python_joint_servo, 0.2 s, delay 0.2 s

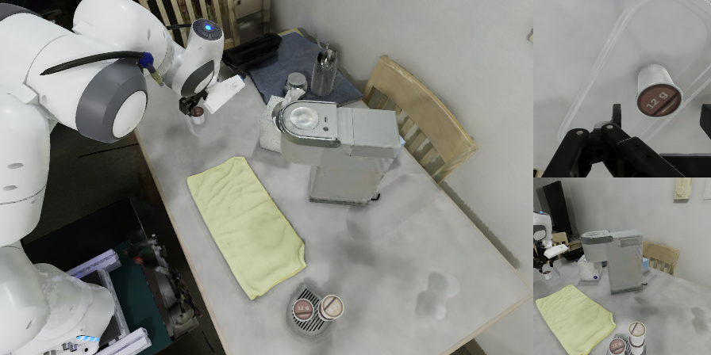R joints 13 37 25 -109 5 148 -83, 490 426 74, -12 29 -95, -94 -35 1, 74. Camera 291 -336 888, 27 44 -86, 86 -51 0
arm.servo_j([0.220, 0.641, 0.441, -1.907, 0.091, 2.578, -1.451])
arm.gripper.move(0.074)

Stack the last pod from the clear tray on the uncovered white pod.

arm.servo_j([0.239, 0.685, 0.428, -1.900, 0.079, 2.616, -1.444])
